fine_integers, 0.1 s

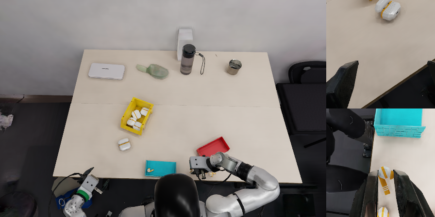R 167 -102 57, -13 64 -76, 99 1 -16, 17. L 175 315 73, 75 -40 -53, -58 -78 -22, 82. Camera 49 33 998, 43 -2 -90, -6 -100 -1
16660,-10224,5686,-18063,-17260,-4955,1723,17524,31465,7338,24650,-9888,14602,8180

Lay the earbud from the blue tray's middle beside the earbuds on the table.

16309,-11904,2959,-17640,-17450,-5142,228,17525,31462,7341,24649,-9897,14600,8180
